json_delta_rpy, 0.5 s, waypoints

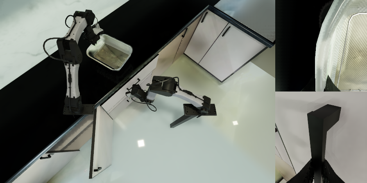R 240 43 252, 76 38 -53, 39 39 83, 13. L 473 328 483, 2 -3 -100, -56 -83 2, 3. Camera -234 20 1358, 36 0 -93, 0 -100 0

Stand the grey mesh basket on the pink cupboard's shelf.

{"right": {"position": {"x": 0.5, "y": 2.5, "z": 0.0}, "rotation": {"roll": 0.4, "pitch": -0.1, "yaw": 0.7}, "grip": 0.00}, "left": {"position": {"x": -7.2, "y": 1.8, "z": 7.9}, "rotation": {"roll": 0.2, "pitch": 1.1, "yaw": 0.3}, "grip": 0.00}}
